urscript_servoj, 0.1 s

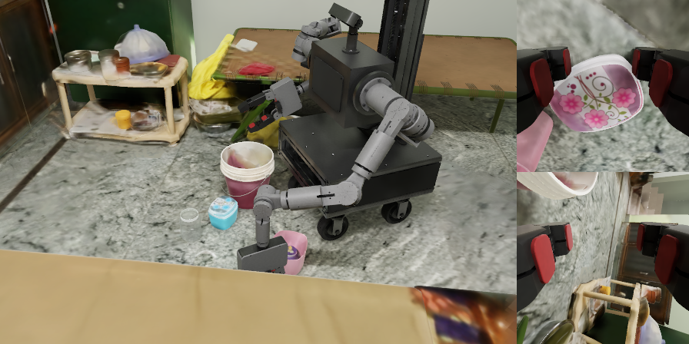R joints 19 -43 50 116 -115 -69 -139, 283 -439 344, 93 0 -36, 36 -1 93, 106. L joints -128 -79 141 -51 -37 75 -124, 504 395 20, 0 -1 -100, 100 2 0, 106. Camera 911 1474 1402, -28 -78 -56, -94 34 0
servoj([0.3397, -0.7431, 0.8750, 2.0250, -2.0100, -1.1992, -2.4290]) # right
rq_move(0) # right
servoj([-2.2411, -1.3803, 2.4671, -0.8986, -0.6531, 1.3020, -2.1624]) # left
rq_move(0) # left

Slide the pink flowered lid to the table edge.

servoj([0.3348, -0.7365, 0.8784, 2.0220, -2.0088, -1.2031, -2.4226]) # right
servoj([-2.2467, -1.4077, 2.4737, -0.8862, -0.6396, 1.2966, -2.1997]) # left
rq_move(1) # left
